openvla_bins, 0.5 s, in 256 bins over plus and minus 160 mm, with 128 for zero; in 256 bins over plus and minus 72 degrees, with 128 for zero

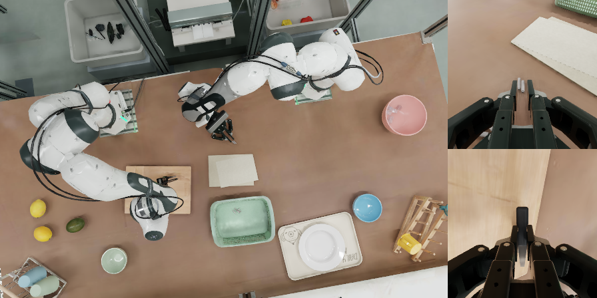R -287 149 1310, -6 -51 86, -14 -85 -51, 12. L 34 -52 1360, 62 65 45, -70 71 -5, 16. Camera 1380, 0 -8 -100

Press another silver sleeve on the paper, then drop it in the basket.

128 128 128 128 128 128 0 129 130 135 128 128 128 45
